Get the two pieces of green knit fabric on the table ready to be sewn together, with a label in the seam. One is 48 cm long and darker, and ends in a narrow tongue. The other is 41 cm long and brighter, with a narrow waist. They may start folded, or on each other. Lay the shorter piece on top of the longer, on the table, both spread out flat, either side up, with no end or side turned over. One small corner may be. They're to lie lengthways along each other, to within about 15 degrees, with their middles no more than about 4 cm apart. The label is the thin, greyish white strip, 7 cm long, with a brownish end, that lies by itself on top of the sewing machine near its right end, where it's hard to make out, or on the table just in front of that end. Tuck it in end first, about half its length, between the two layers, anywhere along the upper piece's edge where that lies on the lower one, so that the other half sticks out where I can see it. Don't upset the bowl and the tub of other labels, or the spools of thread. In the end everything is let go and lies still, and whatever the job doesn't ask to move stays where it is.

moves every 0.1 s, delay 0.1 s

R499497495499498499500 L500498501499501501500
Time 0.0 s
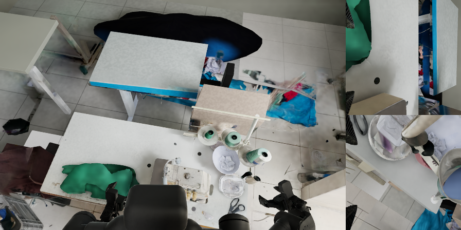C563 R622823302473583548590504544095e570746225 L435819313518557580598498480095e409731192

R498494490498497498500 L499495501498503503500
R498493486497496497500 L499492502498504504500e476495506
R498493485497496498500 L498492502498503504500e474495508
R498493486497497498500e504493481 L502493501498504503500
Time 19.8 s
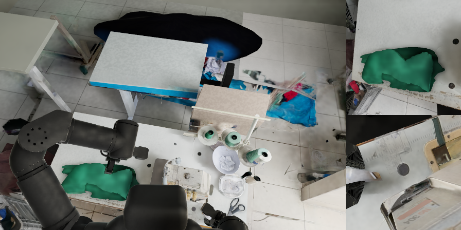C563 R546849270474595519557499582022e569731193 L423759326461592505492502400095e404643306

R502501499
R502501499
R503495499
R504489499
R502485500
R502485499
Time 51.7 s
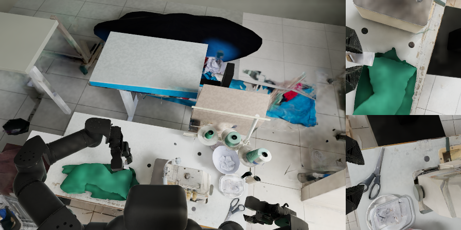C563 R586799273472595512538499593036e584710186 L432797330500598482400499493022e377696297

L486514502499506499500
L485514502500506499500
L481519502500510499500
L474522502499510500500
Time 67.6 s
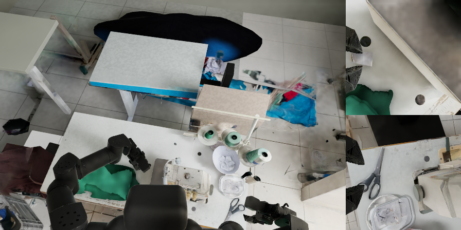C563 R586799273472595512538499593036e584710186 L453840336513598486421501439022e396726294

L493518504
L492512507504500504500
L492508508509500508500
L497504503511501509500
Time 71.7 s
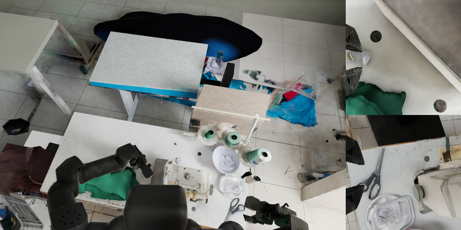C563 R586799273472595512538499593036e584710186 L449842338499600500421499439024e396728292

L501507505500499499492
L502508502500500500492
L501507500500500500492
L500507499500500500493
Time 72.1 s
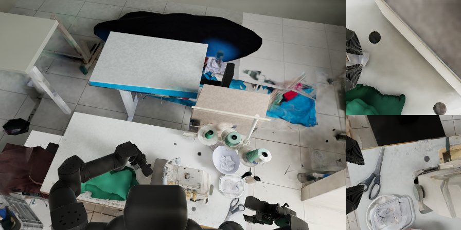C563 R586799273472595512538499593036e584710186 L449845340500600500421500439016e397728292

L500507499500500500495
L500507499
L500508499
L500510499
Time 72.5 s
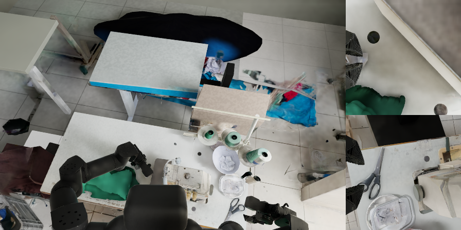C563 R586799273472595512538499593036e584710186 L449846340500600500421500439012e397728292

L500510499
L500510499
L500510499
L500510499
L500510499
L500510499
L500510499
L500510499
L500510499
L500510499
L500510499
L500510499
L500510499
L499490499
L498469499
L494467499499494501500
L492474503499488501500
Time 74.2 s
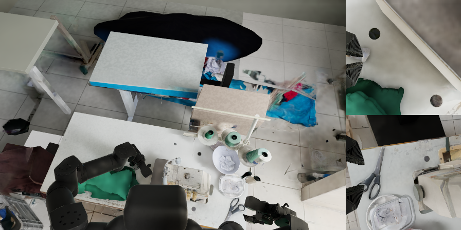C563 R586799273472595512538499593036e584710186 L447838339499600499423498436010e393727291

L488486497498484502508
L486492495498483502509
L485496493497483502511
L484496494497482502507
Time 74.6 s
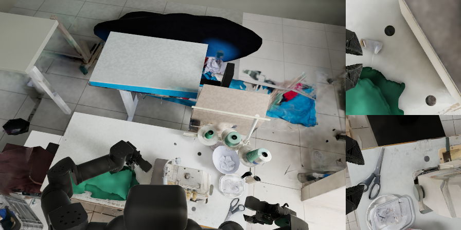C563 R586799273472595512538499593036e584710186 L440834337496600495441493419018e389726289

L484496495497482502509
L484496495497482502507
L483496495498482503509
L484496494498483503506
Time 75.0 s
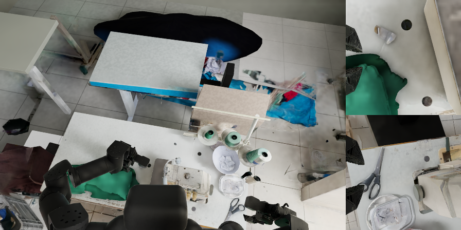C563 R586799273472595512538499593036e584710186 L434833335494599490462488408027e388727287

L485497493497483502509
L484496495497482502507
L484496496498483502509
L488497497498486502506
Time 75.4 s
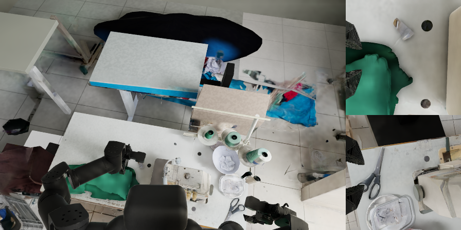C563 R586799273472595512538499593036e584710186 L426832332493598484487483402036e387727285

L491498496498489501500
L495498499499494500500e500504495
L495498499499495501506
L495499498499493501505
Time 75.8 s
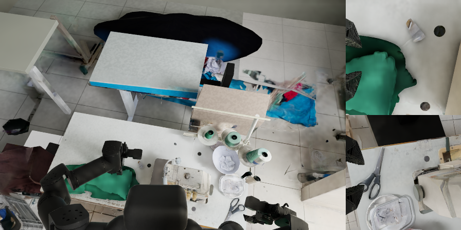C563 R586799273472595512538499593036e584710186 L422831330493598481501481402042e386728283

L495499499499493501500
L494499499499493501500
L495498498499493501500
L497498499499495500500
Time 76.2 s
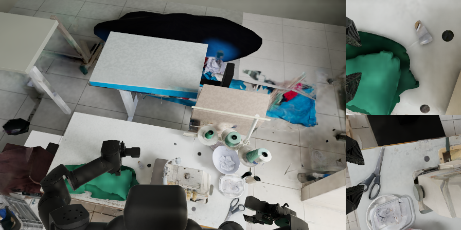C563 R586799273472595512538499593036e584710186 L420831329493597479512479403045e387729283

hold
hold
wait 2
L500508499
L500517499
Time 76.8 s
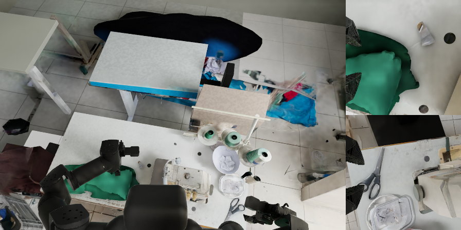C563 R586799273472595512538499593036e584710186 L419832330494597478513479403045e387729283

L501513498
L501511499
L500512500
L500513498
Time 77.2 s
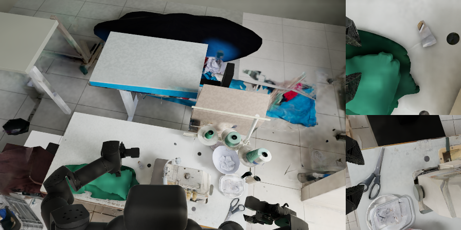C563 R586799273472595512538499593036e584710186 L419837329494597478513479403045e389731282

L501508499
L501506500
L501507500
L501508500
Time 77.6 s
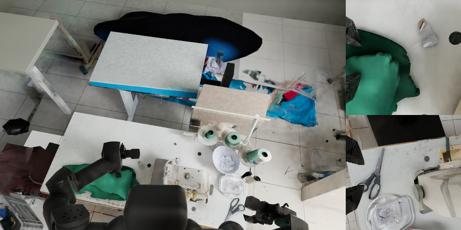C563 R586799273472595512538499593036e584710186 L419840329494597478513479403046e391732282

L501507499
L501503499500500500482
L501501498500500500482
L501499499500500500470
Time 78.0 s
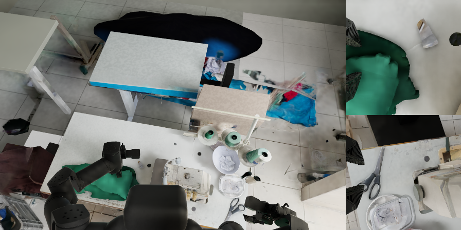C563 R586799273472595512538499593036e584710186 L419841329494597478514479403035e391733282

L500498500501501500477
L500498501501501500472
L499499501500500500481
L499500501500500500488
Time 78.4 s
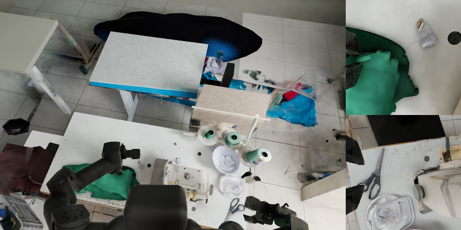C563 R586799273472595512538499593036e584710186 L420841329495597478513479403012e391733282

L499500501500500501488
L499500501501500501488
hold
hold
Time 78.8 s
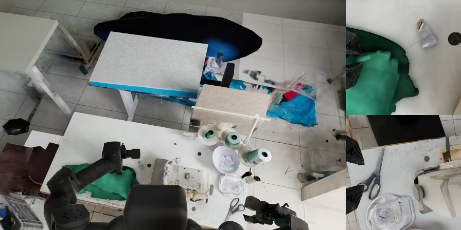C563 R586799273472595512538499593036e584710186 L420841329494597478513479403012e391733282

hold
hold
L500495505
L499490511
L499490516503496500490
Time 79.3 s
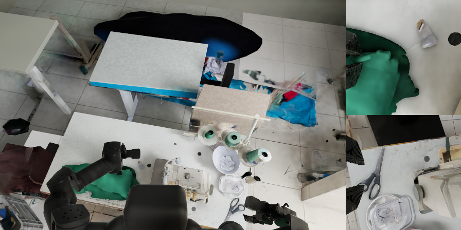C563 R586799273472595512538499593036e584710186 L419839330494597478513479403012e391732283

L499492519506492501490
L501496517508489502490
L503499516509487502490
L504501514509487501490
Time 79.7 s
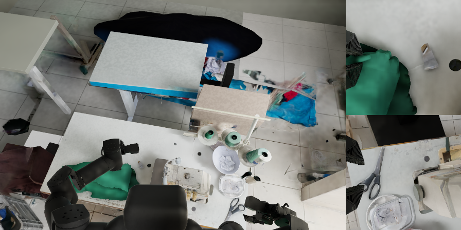C563 R586799273472595512538499593036e584710186 L417838338492599489528491405012e392733283

L503501514509487501490
L504500507505492500490
L505500506504494500490
L503501508505493501490
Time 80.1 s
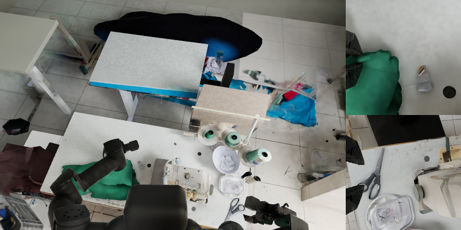C563 R586799273472595512538499593036e584710186 L417838342490599497541502409012e395736281

L503502508504494500490
L502502504502496500490
L501502503
L502504503
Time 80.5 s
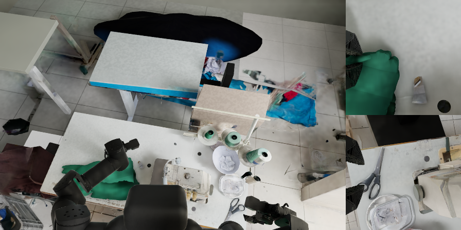C563 R586799273472595512538499593036e584710186 L417839345489599501546506411012e398738281

L501505505
L502503506
L502501504
L502500502
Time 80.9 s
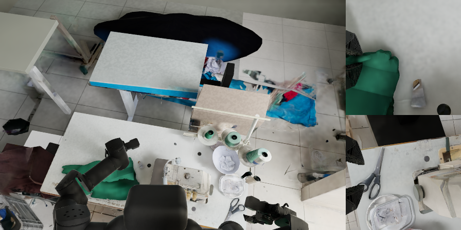C563 R586799273472595512538499593036e584710186 L417841346489599501546506412011e399738282

L502500501500500499490
L502499501500500499491
L502499500500500499491
hold
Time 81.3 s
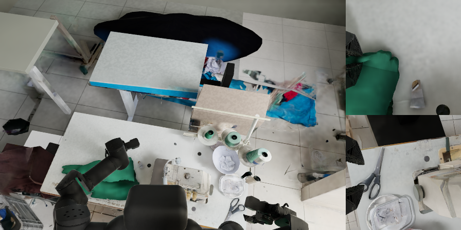C563 R586799273472595512538499593036e584710186 L417841346489599501546506411010e399738282

hold
hold
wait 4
L500500500500500500521
L500500500500500500521
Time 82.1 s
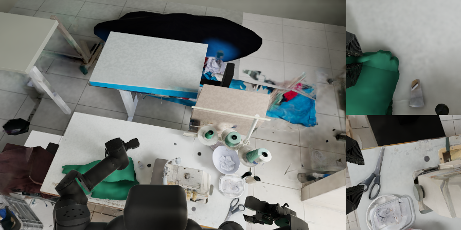C563 R586799273472595512538499593036e584710186 L418841346490599501546506411011e399738282

L500500500500500500517
L500500500500500500507
hold
hold
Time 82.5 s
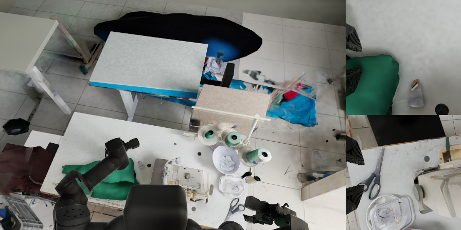C563 R586799273472595512538499593036e584710186 L418841346490599501546506411029e399738282

hold
hold
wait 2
L501483500
L502466500
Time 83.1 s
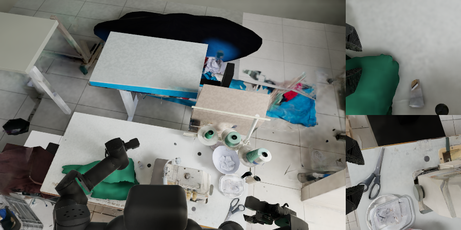C563 R586799273472595512538499593036e584710186 L418838345490600500547505412029e398737282

L506471504500508499500
L510484504500515497500
L509494500499517497500
L509496500499518497500
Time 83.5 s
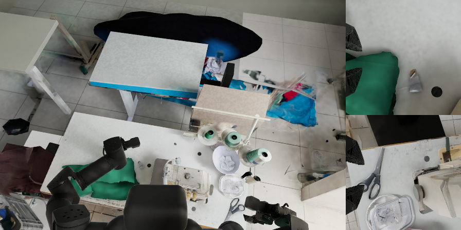C563 R586799273472595512538499593036e584710186 L421831346494600500531502405029e392733282

L511498501499518497500
L511500501499517497500
L511500500499517497500
L509501500499517498500
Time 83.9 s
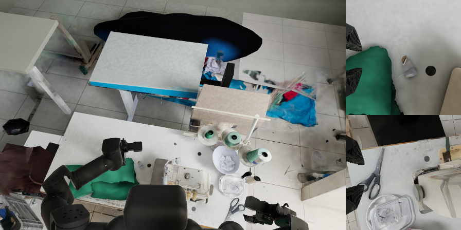C563 R586799273472595512538499593036e584710186 L427830345500600499505499400029e388730283

L509501501499517498505
L509501501499517497505
L508500501499517497505
L508501501498517498500
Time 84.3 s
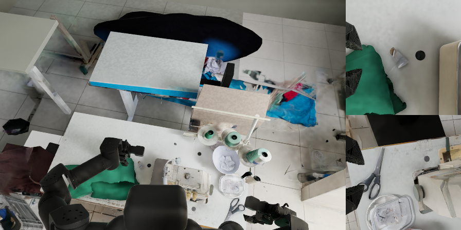C563 R586799273472595512538499593036e584710186 L432831345504600497482498402033e387728284

L509501501499517498500
L510501502499517497500
L510501501499517497500
L510501502499517497500
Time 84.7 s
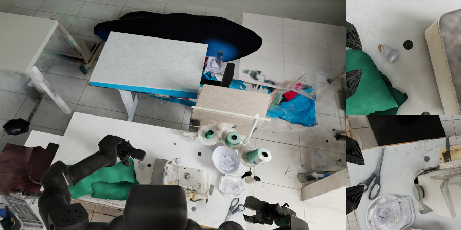C563 R586799273472595512538499593036e584710186 L437831344508599493455497411035e388726287

L511501502499517497500
L510501503499517497500
L510502502499517497500
L510503502499517498500
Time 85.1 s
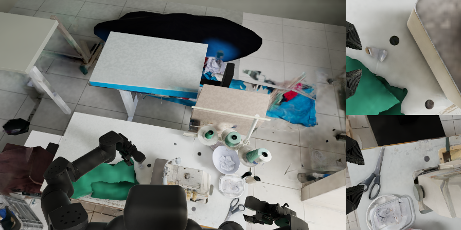C563 R586799273472595512538499593036e584710186 L442832343511599488435498424035e390725290

L509507502499515498505
L509509503500513498505
L503511503500507499500
L501511503
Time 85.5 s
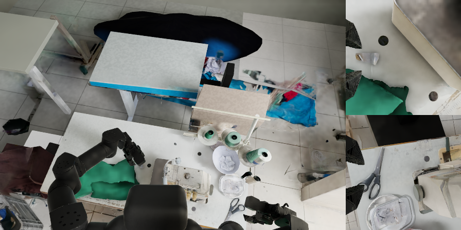C563 R586799273472595512538499593036e584710186 L446835343512598485421500439039e397725295

L499510502
L501508501
L501507501
L500508500
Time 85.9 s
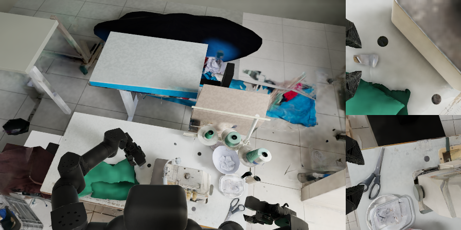C563 R586799273472595512538499593036e584710186 L447839344513598485421501439040e401726296

L500508500
L500506499
L500504499
L499502500
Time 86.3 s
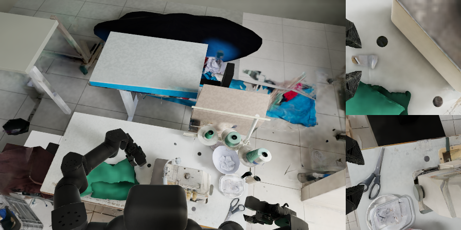C563 R586799273472595512538499593036e584710186 L447841344512598485421501439040e402727297

hold
hold
hold
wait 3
L500507500503500503500
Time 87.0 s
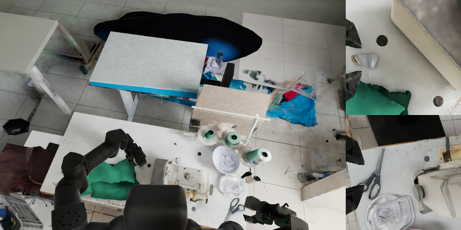C563 R586799273472595512538499593036e584710186 L447841344512598485421500439040e403728296

L499513500506500504500
L502510495503500502500
L499509495502500502500
L499509499503500503500
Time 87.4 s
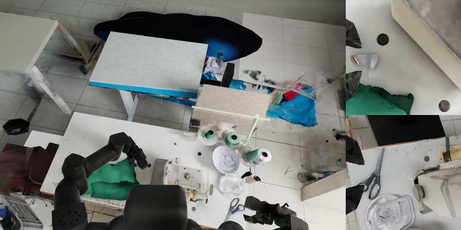C563 R586799273472595512538499593036e584710186 L446845344508599491421500439040e402729295

L501510496503500503500
L502508497
L502508496
L499508498
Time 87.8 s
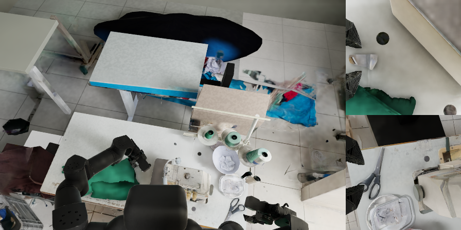C563 R586799273472595512538499593036e584710186 L447848344505600494421500439040e403730294

L498507498
L498502498500500501495
L499499498500500501495
L500499498500500500492
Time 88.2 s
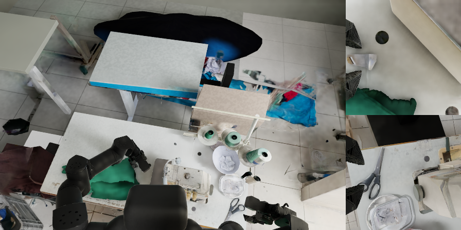C563 R586799273472595512538499593036e584710186 L447849344504600494421500439036e404731294

L499500499500500500492
L499501499500500500492
L500500499500500500492
L499500499500500500492
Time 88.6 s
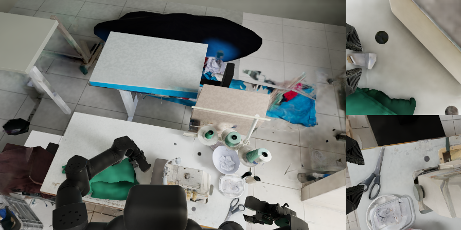C563 R586799273472595512538499593036e584710186 L447849344504600495421500439027e404730294

L499500499500500500492
L500500500500500500492
L501500500500500500492
L501500500500500500495
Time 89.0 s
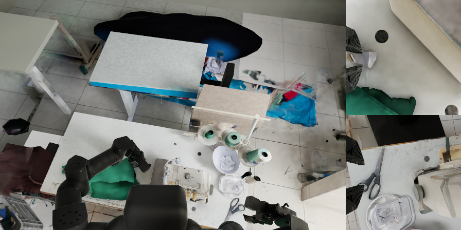C563 R586799273472595512538499593036e584710186 L446849344504600495421500439022e404730294

L500500500500500500495
L500500500500500500506
hold
L500478498
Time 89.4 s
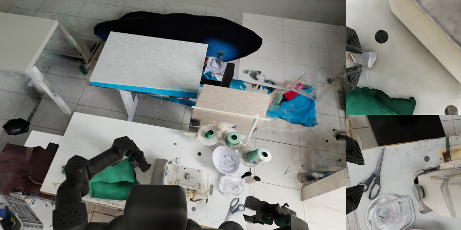C563 R586799273472595512538499593036e584710186 L446849344504600495421500439022e401729293

L500455497
L496453494500502498500
L493459490500505498500
L483475482500510499500
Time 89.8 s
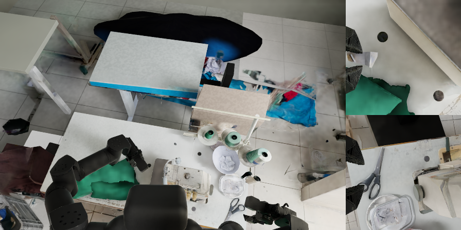C563 R586799273472595512538499593036e584710186 L444833339504600493419499442022e391725291

L481486478499513499500
L481493480499511500500
L481495480499511500500
L479495476498513499500
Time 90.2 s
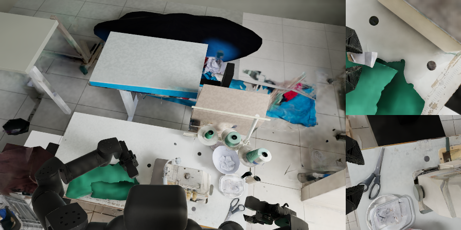C563 R586799273472595512538499593036e584710186 L437829330504600491410499457022e381720287

L479496478498512500500
L479495478499511500500
L479495475499513499500
L478496477498511500500
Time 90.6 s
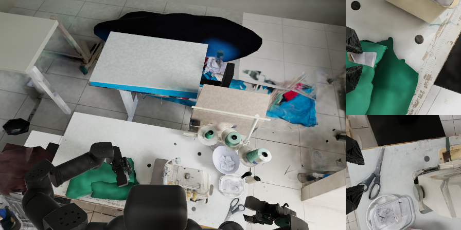C563 R586799273472595512538499593036e584710186 L428828320502599488403499474022e375716283

L480496478498511500500
L479495476499513499500e486492487
L479496477498512499500e487493487
L482497478498510499500
